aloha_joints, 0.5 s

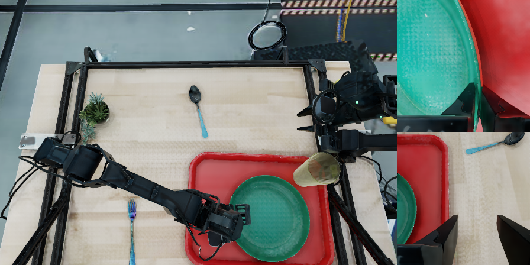R joints -13 42 55 -68 -1 -8, 40 -280 226, 12 59 -80, 99 -12 6, 36. L joints -22 139 111 -30 -12 72, -190 -98 35, -1 -54 -84, 1 84 -54, 2. Camera -211 3 859, 33 -1 -94, -2 -100 0
[-0.393, 2.431, 1.941, -0.528, -0.210, 1.256, 0.03, -0.226, 0.727, 0.961, -1.183, -0.017, -0.135, 0.45]

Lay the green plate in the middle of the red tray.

[-0.396, 2.445, 1.943, -0.519, -0.214, 1.256, 0.37, -0.226, 0.727, 0.961, -1.183, -0.017, -0.135, 0.45]
